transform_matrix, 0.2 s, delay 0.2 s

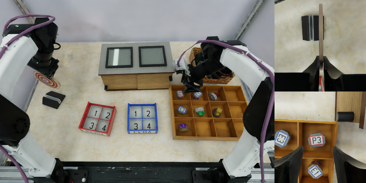R 370 -199 107, 1 62 -79, 100 3 3, 52. L 376 379 186, 15 57 -81, 95 -32 -6, 6. Camera -5 -5 709, 50 2 -87, 0 -100 -2
right matrix: -0.044 0.999 0.008 0.370 0.785 0.030 0.619 -0.199 0.618 0.033 -0.785 0.107; gripper: 0.052
left matrix: 0.292 0.945 0.145 0.376 0.755 -0.321 0.572 0.379 0.587 -0.057 -0.808 0.186; gripper: 0.006

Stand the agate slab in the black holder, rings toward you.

right matrix: -0.030 1.000 -0.007 0.367 0.786 0.028 0.618 -0.198 0.618 0.013 -0.786 0.104
left matrix: 0.332 0.938 0.097 0.367 0.698 -0.314 0.643 0.398 0.634 -0.146 -0.759 0.174; gripper: 0.000
